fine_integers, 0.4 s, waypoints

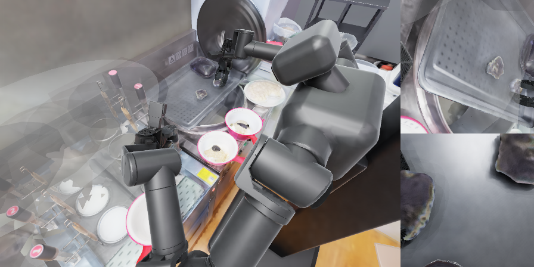R 531 -402 258, 13 20 -97, 84 -54 0, 57. L 412 133 395, 32 -76 -57, -93 -38 -2, 0. Camera 35 453 951, 38 -51 -77, -80 -60 0
53115,-40178,25808,-26377,-14507,-3232,5686,41158,13302,39456,19900,-13496,10630,0

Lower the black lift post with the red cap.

53112,-40167,25800,-26335,-14498,-3198,5418,40896,13439,40386,20057,-13378,10334,0
